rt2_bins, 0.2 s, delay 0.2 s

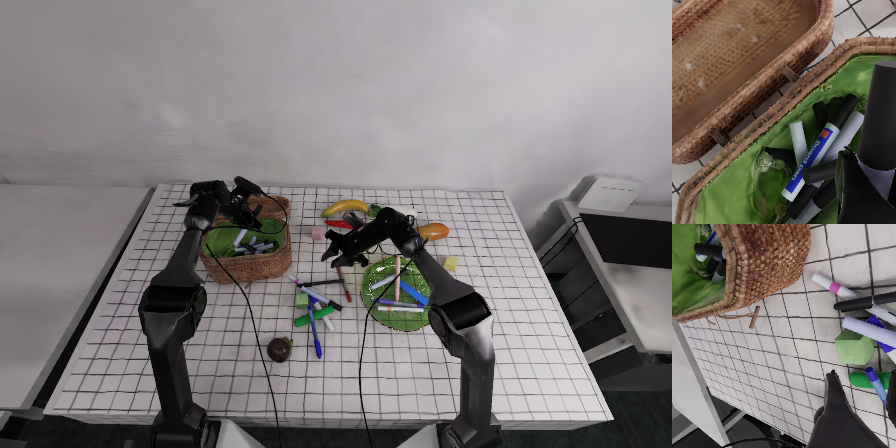R 397 8 164, -2 65 -76, -23 -74 -63, 29. L 514 245 174, 37 -18 -91, -54 -84 -4, 15. Camera -65 10 894, 63 -2 -78, 1 -100 3

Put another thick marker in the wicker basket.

0 127 113 125 110 132 106 178 129 133 114 132 135 123 255
